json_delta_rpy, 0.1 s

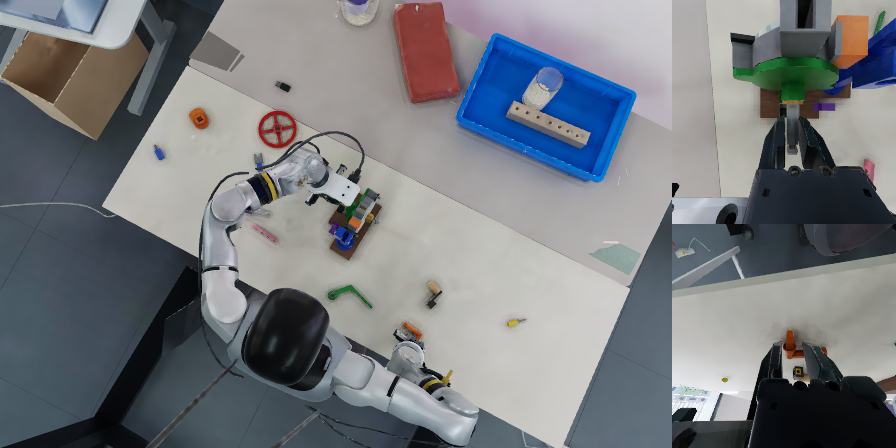R 112 -238 13, 37 -10 -92, 21 98 -2, 22. L 327 41 79, -5 -48 -88, -99 13 -2, 12. Camera 49 -72 1468, 16 7 -98, 40 -91 0

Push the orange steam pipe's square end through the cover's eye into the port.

{"right": {"position": {"x": -1.0, "y": 2.1, "z": -0.4}, "rotation": {"roll": 0.5, "pitch": 0.7, "yaw": 0.4}, "grip": 0.35}, "left": {"grip": 0.00}}
